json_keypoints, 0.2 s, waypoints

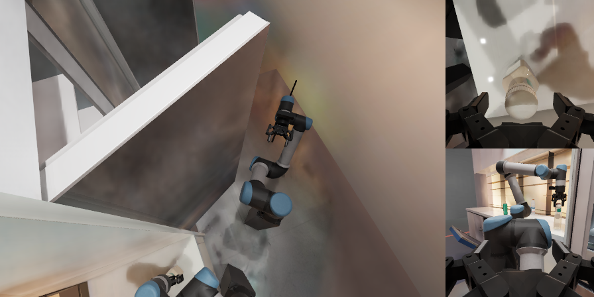R 131 -540 493, -12 99 0, 99 12 -1, 83. L 342 263 475, 0 0 -100, 79 62 0, 85. Camera 200 10 1546, 16 -35 -92, -91 -42 0
{"right": {"points": [145.8, -659.0, 492.6, 80.0, -546.2, 493.0, 181.9, -533.5, 492.2]}, "left": {"points": [341.7, 262.7, 595.1, 383.1, 295.3, 475.3, 300.7, 230.8, 474.9]}}

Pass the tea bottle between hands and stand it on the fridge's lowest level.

{"right": {"points": [145.9, -659.1, 492.5, 79.8, -546.4, 493.0, 182.2, -533.6, 492.2]}, "left": {"points": [341.1, 262.9, 580.8, 382.2, 295.7, 460.9, 299.7, 231.1, 460.8]}}
